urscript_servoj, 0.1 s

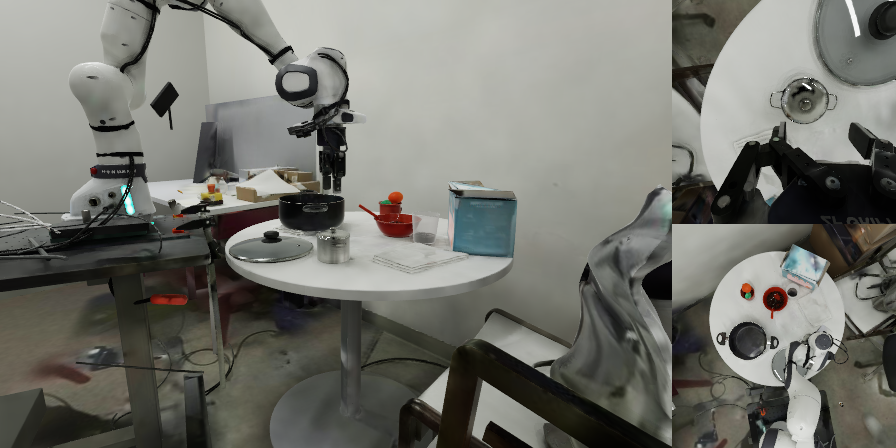R joints -18 22 -11 -121 6 144 -30, 512 -273 192, 0 0 -100, 4 100 0, 70. Camera 143 -1186 325, 38 90 -22, 92 -39 0
servoj([-0.3077, 0.3886, -0.1871, -2.1109, 0.1118, 2.5047, -0.5311])
rq_move(45)

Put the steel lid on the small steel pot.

halt
